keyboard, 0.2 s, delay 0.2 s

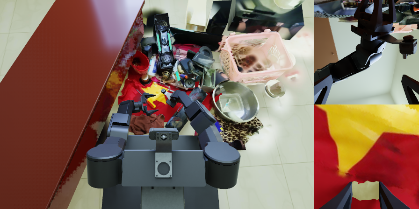R 105 1352 503, -17 98 12, 58 1 81, 36. L -6 1224 452, 98 -5 17, -17 -3 99, 100. Camera 1368, 0 94 34, 100 0 0

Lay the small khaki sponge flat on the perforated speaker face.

R> a1 r16 w2 l1 x36
